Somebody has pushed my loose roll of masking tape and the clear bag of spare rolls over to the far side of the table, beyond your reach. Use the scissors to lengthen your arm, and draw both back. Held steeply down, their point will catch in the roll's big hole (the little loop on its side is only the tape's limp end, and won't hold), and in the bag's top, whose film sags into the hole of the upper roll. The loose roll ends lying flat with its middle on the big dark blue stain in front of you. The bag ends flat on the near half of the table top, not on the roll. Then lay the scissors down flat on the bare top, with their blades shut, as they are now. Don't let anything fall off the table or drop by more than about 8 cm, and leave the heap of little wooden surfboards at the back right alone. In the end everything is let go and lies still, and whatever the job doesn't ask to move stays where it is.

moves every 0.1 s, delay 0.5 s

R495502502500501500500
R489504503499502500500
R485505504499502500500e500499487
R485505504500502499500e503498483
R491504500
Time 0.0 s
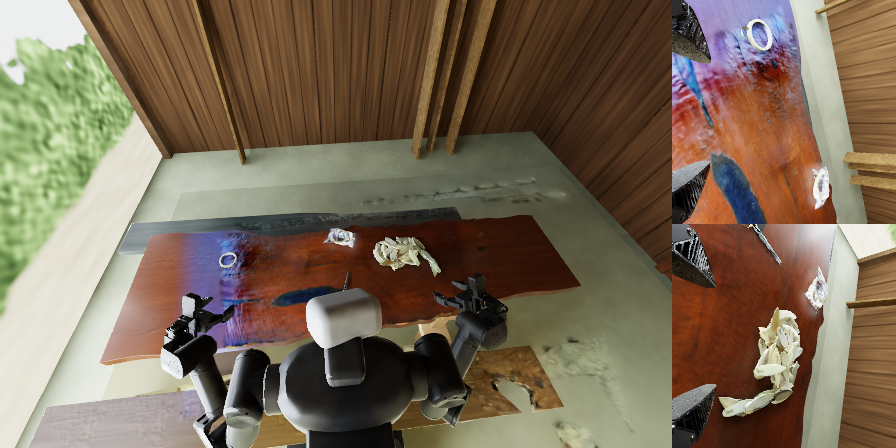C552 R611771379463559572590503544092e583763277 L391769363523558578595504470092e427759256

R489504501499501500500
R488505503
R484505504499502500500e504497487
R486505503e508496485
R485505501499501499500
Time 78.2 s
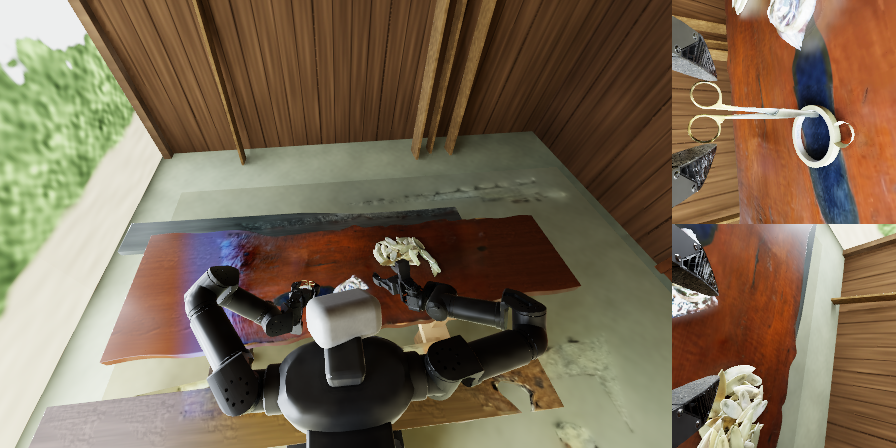C552 R553777402469555578593501537079e635698309 L471792393511564576401500514063e409689333

L493483503
L497475503
L499471502
L500468501
L499465502
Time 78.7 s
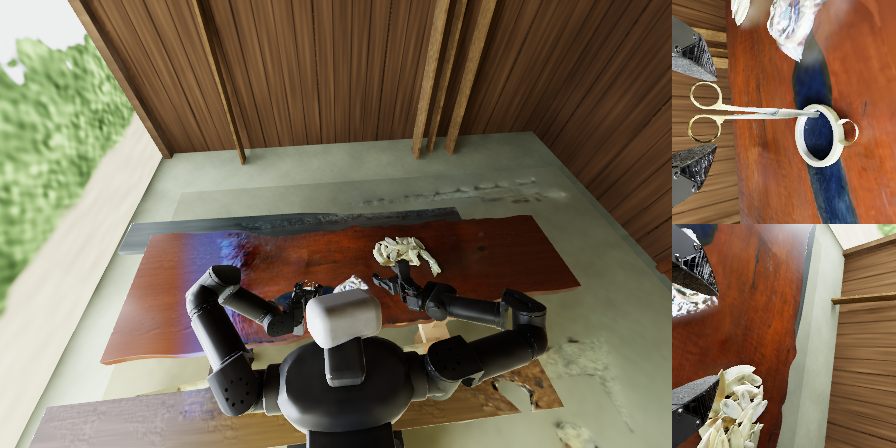C552 R553777402469555578593501537079e635698309 L474791392513564575401501517063e409688334

L500477502
L501490502
hold
hold
hold
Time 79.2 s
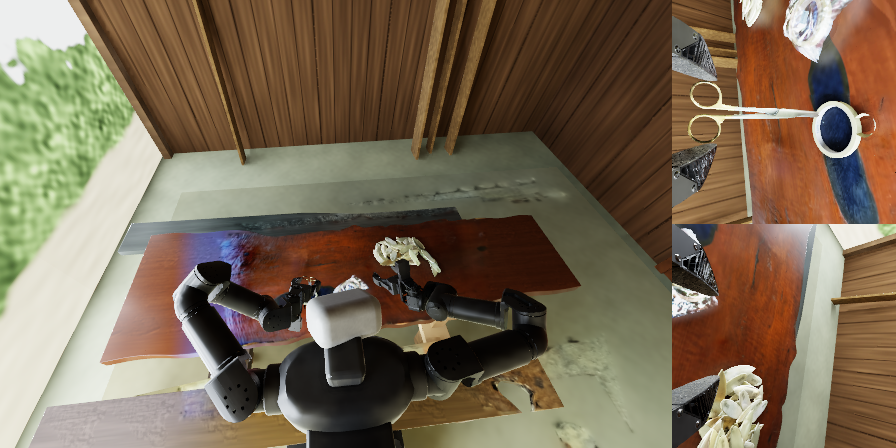C552 R553777402469555578593501537079e635698309 L473779392513565575401501517063e406680330

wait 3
L500499501497485483490
L500499501493470465490
L500504497490465458490
L502503496490465458490
L503502497491465458490
L504501497491465457490
L504501497491465457490
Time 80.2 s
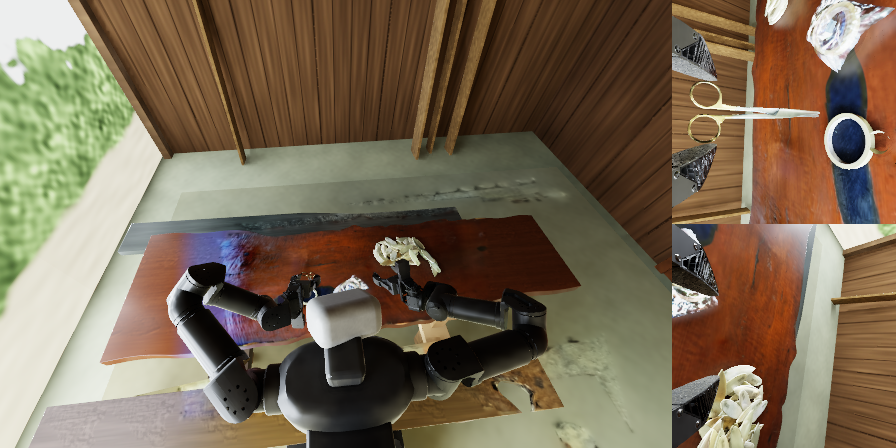C552 R553777402469555578593501537079e635698309 L473774393513563576402518501063e402682327

L503498499492464457490
L503497500495479475490
L503499500498493491490
L502499500
hold
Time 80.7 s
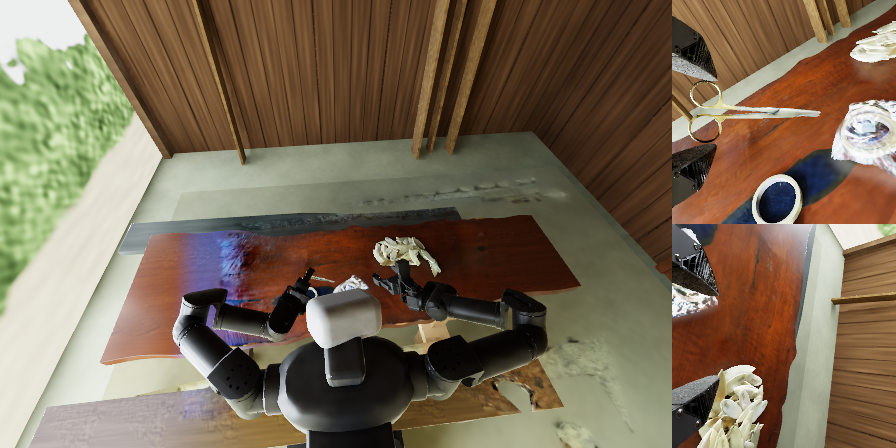C552 R553777402469555578593501537079e635698309 L473776393512564576459573445063e397709320

hold
L502501502e501502499
L503502506500499498490e502505499
L506505512500498496490e505507499
L508507519501497494490e507510500
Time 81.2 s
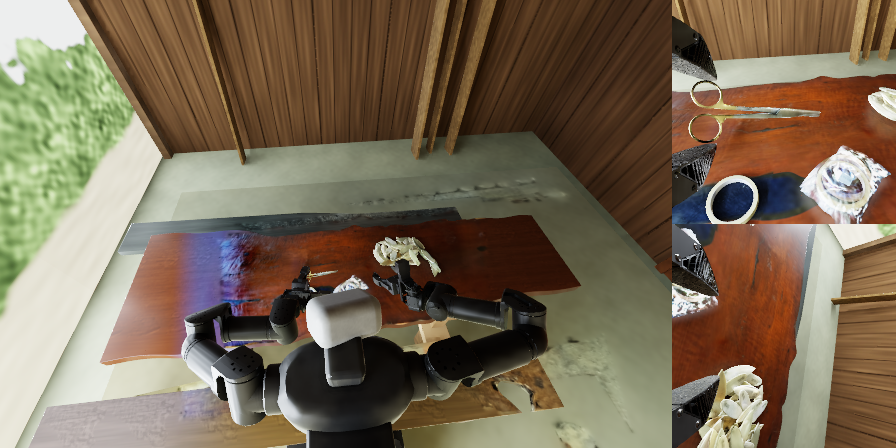C552 R553777402469555578593501537079e635698309 L473775392512564576496576436063e399725313

L509509524500495492490e509513499
L507510528500493489490e511516498
L506511531500491486490e512517496
L501513533498488483490e514519495
L497514535498485481490e515521494
L490515535497482478490e516522492
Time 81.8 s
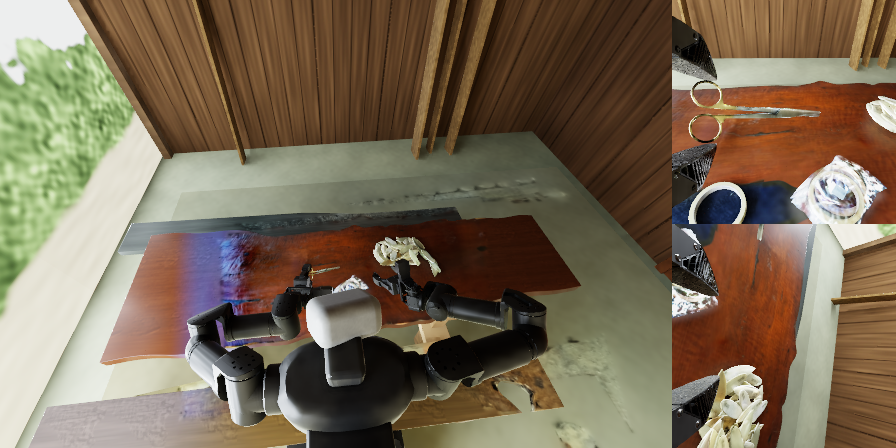C552 R553777402469555578593501537079e635698309 L475778398514563576503577436063e402728313

L483519532496478476490e516522489
L471522530496474475490e516522487
L463528524495472475490e516522485
L453534517493469475490e515521483
L447540508492467476490e515519483
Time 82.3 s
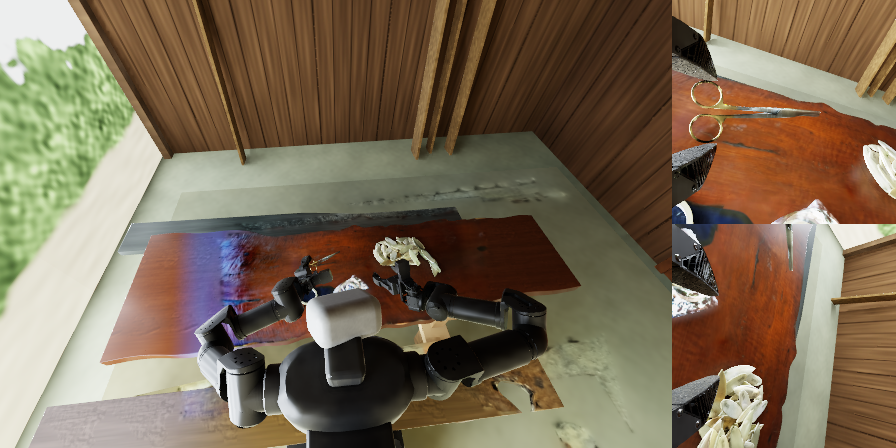C552 R553777402469555578593501537079e635698309 L476784414516560579538570439063e408737311

L442544500492466478490e513518482
L442548490491467480490e512516482
L445549481491469482490e511514482
L452546476491472485490e509511484
L461540475491477488490e508509487
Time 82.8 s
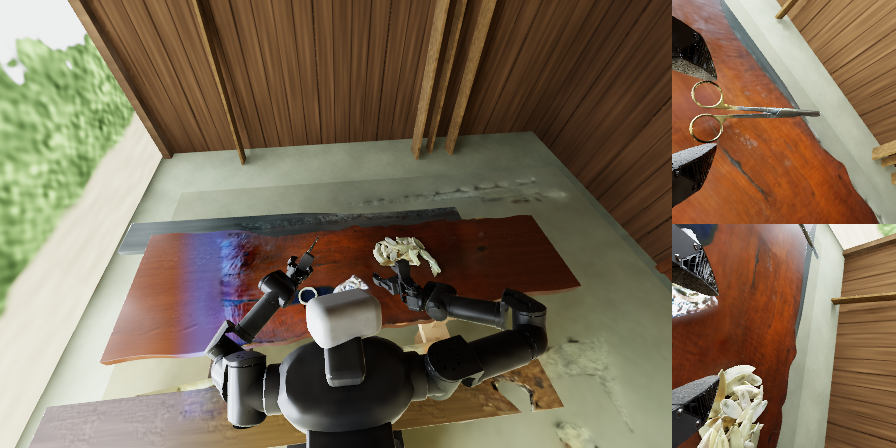C552 R553777402469555578593501537079e635698309 L459798425504560580587537467063e416748304

L472529480494483492490e506506491
L484517488497490495490e503503494
L495508494498497498490e502501498
hold
hold
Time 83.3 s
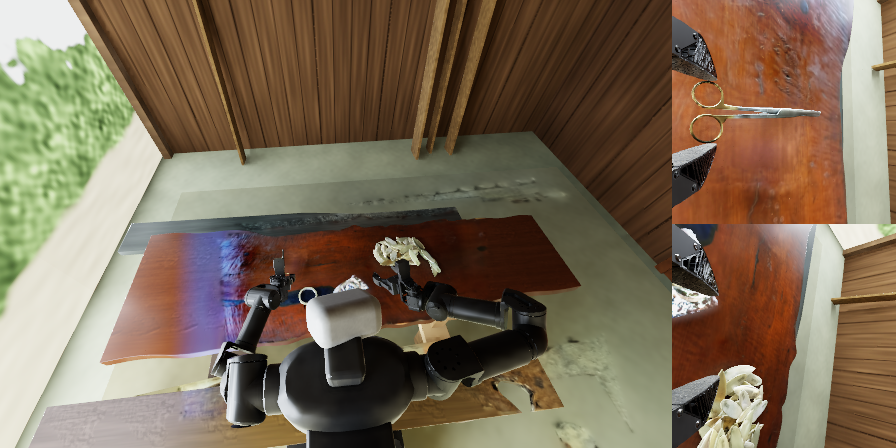C552 R553777402469555578593501537079e635698309 L433821417485573567598506517063e422755296

hold
hold
L501501501
L501502501
L501503501
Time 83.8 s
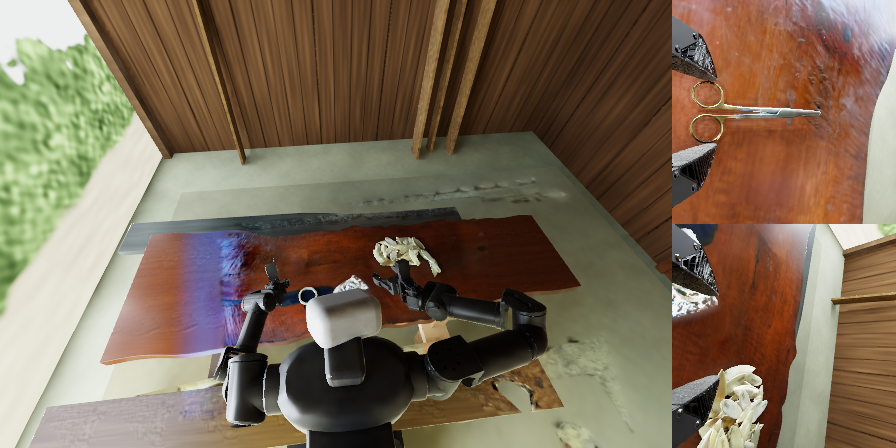C552 R553777402469555578593501537079e635698309 L427827412481577561596501528063e423756294

L502503501
L502503500501499500490
L502503500
L502505499
L501505499
L501505499
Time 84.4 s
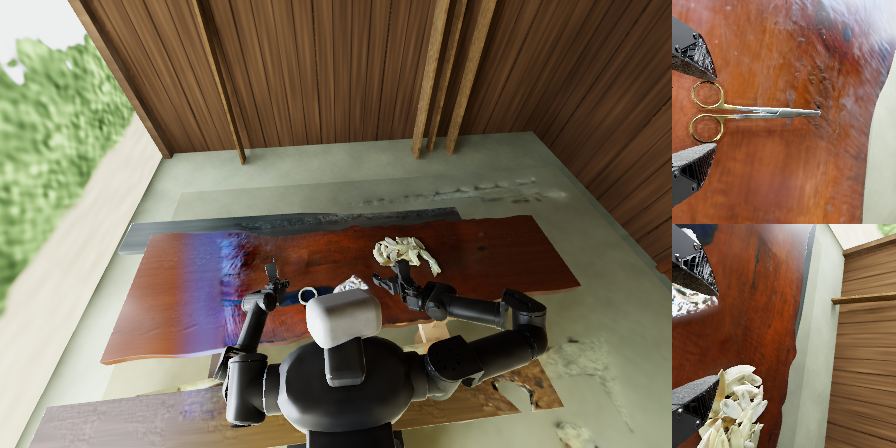C552 R553777402469555578593501537079e635698309 L427828412481577561596501529063e424756294

L501505500
L502504499
L502501500
hold
hold
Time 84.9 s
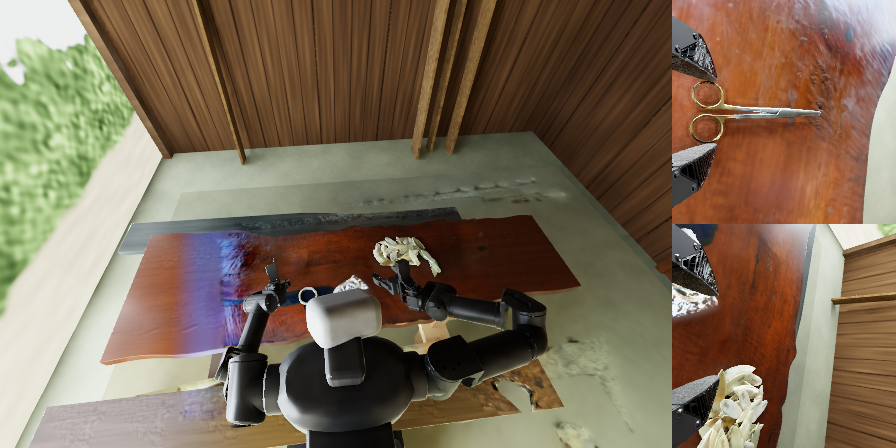C552 R553777402469555578593501537079e635698309 L427829412481576562596500530063e425757294

hold
L501501500500501500519
L501500500500501500519
L499500500500500500517
L498500499500500500508
hold
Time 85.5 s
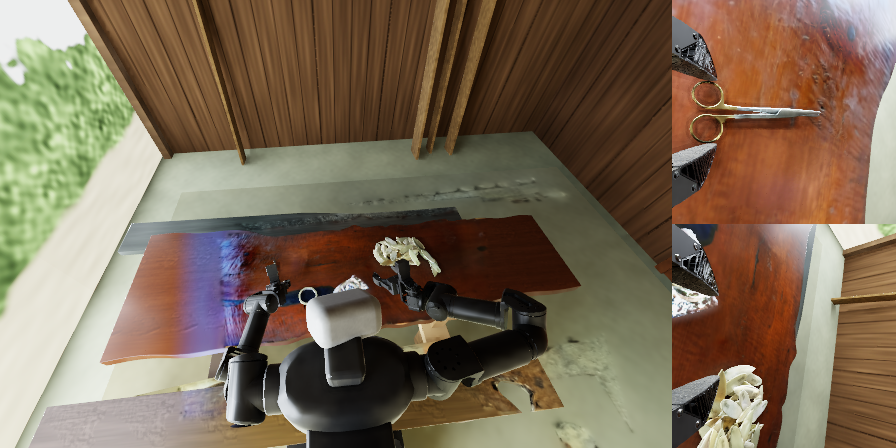C552 R553777402469555578593501537079e635698309 L427830412481576562596500529063e425757294

hold
hold
hold
L500490500
L500480500
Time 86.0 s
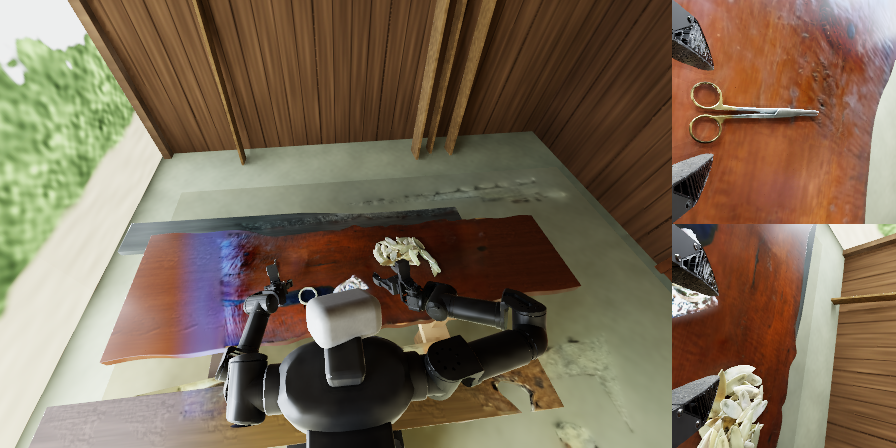C552 R553777402469555578593501537079e635698309 L428830412481576562596500529082e425757294

L500469496
L502465488
L503462485
L502462485
L502462486
L502462486
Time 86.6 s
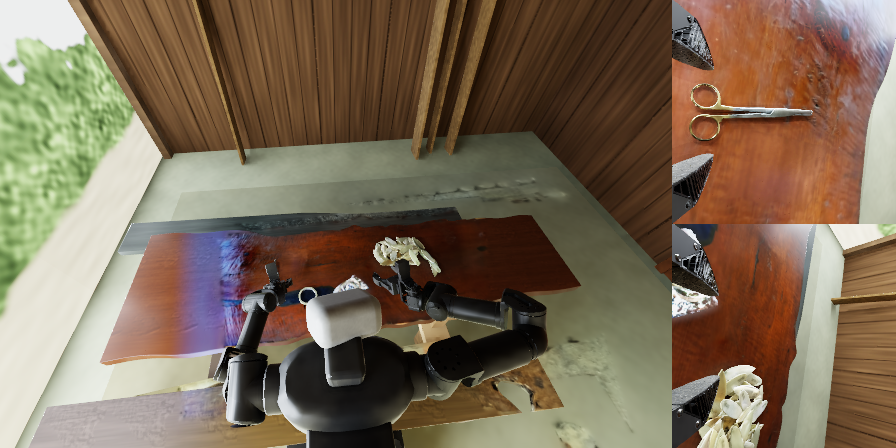C552 R553777402469555578593501537079e635698309 L428825412482577562596500529082e424756293

L501477493
L500492499
hold
hold
hold
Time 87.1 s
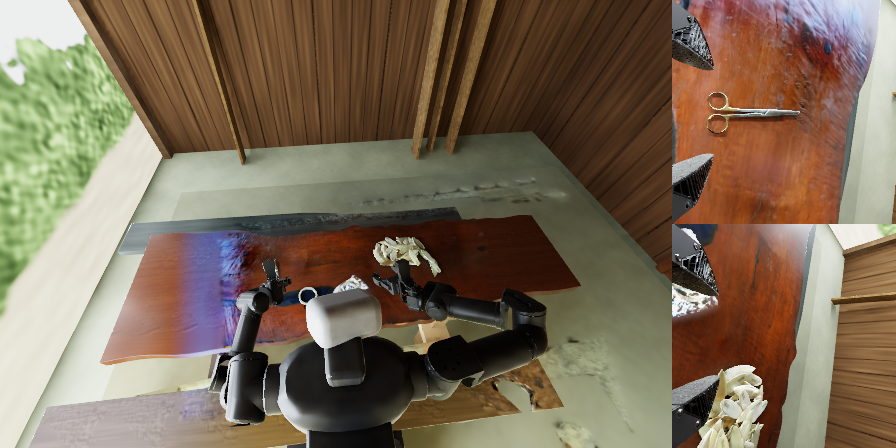C552 R553777402469555578593501537079e635698309 L430808405481577561596500529082e421757288

hold
hold
hold
hold
hold
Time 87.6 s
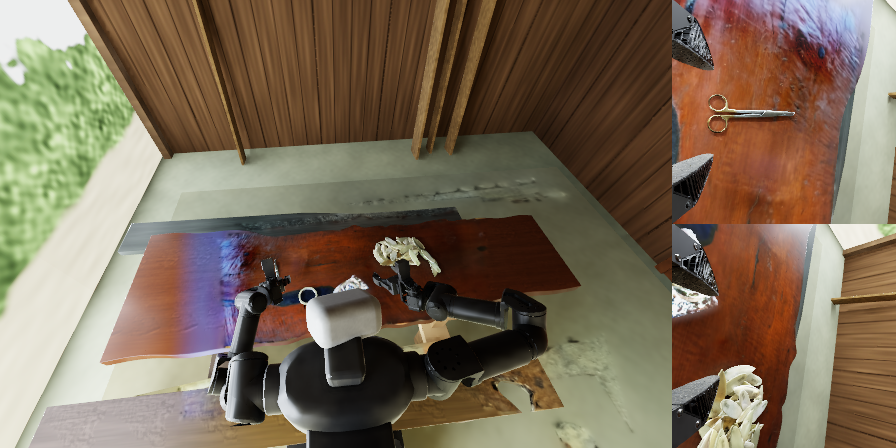C552 R553777402469555578593501537079e635698309 L430802403481576562596500529082e421757287

hold
hold
hold
hold
hold
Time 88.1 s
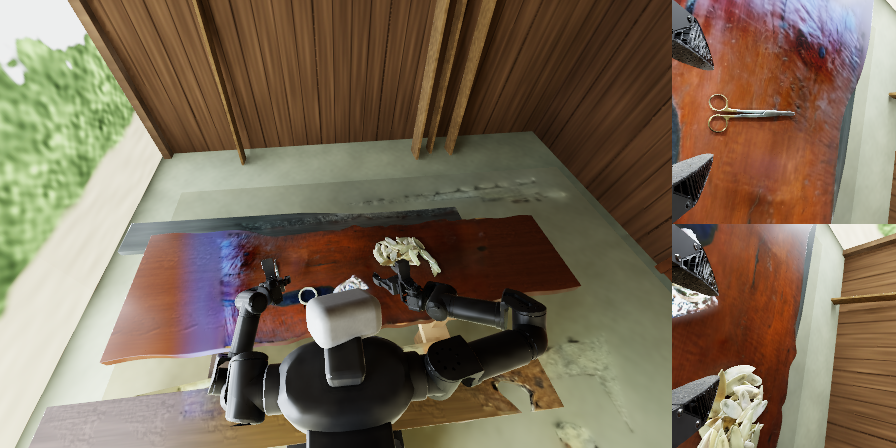C552 R553777402469555578593501537079e635698309 L430803403481576562596500529082e421757287

hold
hold
hold
hold
hold
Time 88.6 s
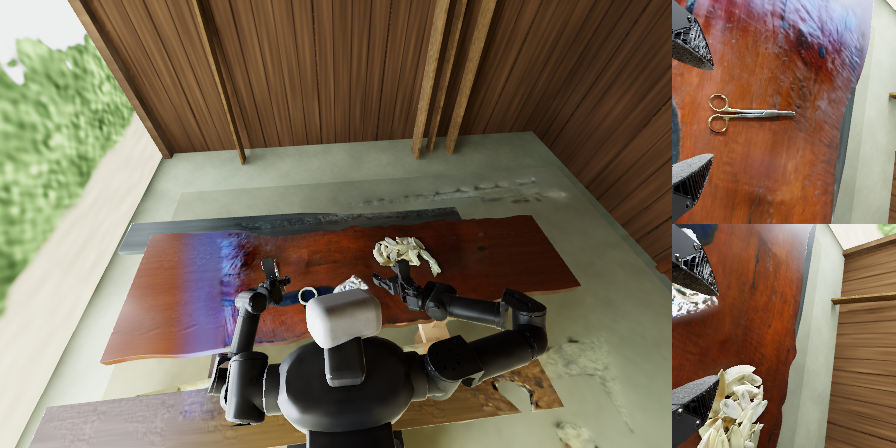C552 R553777402469555578593501537079e635698309 L430803403481576562596500529082e421757287

done
